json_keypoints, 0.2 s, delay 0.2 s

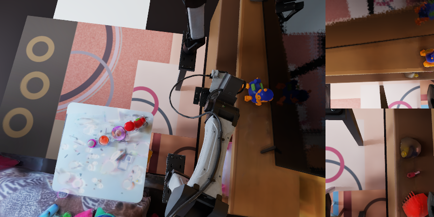R 99 60 423, 8 46 -88, 100 -1 8, 98. L 274 347 592, 46 -3 -89, -1 -100 3, 98. Camera -74 -136 1091, -2 16 -99, 99 13 0
{"right": {"points": [90.2, 4.0, 529.3, 40.9, 60.4, 418.7, 158.0, 59.0, 428.1]}, "left": {"points": [218.9, 350.8, 698.3, 273.5, 287.9, 593.6, 274.9, 406.1, 590.1]}}

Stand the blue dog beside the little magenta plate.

{"right": {"points": [149.3, 6.9, 541.3, 110.3, 83.4, 438.9, 225.2, 58.5, 444.1]}, "left": {"points": [218.7, 350.8, 698.2, 273.6, 287.9, 593.6, 275.0, 406.1, 590.2]}}
